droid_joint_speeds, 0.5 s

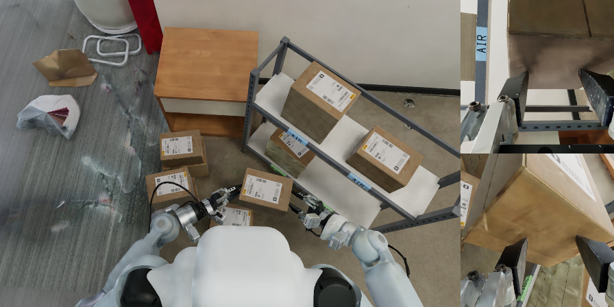R joints -132 40 65 130 -5 25 -26, 286 -196 411, 58 70 -43, 71 -16 69, 47. L joints 92 -51 -16 -127 59 -24 9, 314 -11 406, 52 -84 -18, -24 6 -97, 47. Camera 46 26 1519, 34 0 -94, 3 -100 1

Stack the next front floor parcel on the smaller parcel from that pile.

[-0.30, 0.26, 1.12, 0.06, 0.98, 0.00, -0.65, 0.53, -1.00, -0.24, 0.30, -0.15, -0.74, 0.20, 1.00, 0.54]
